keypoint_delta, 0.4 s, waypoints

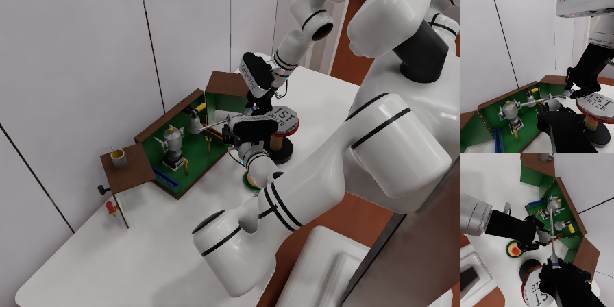R 61 653 726, -31 92 22, -43 -34 83, 24. L 8 674 673, -26 36 90, 96 13 23, 32. Camera 849, 0 76 66, 100 0 0

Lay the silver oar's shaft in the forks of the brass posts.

R500500500496497507503503494 L508500504490498498511501503
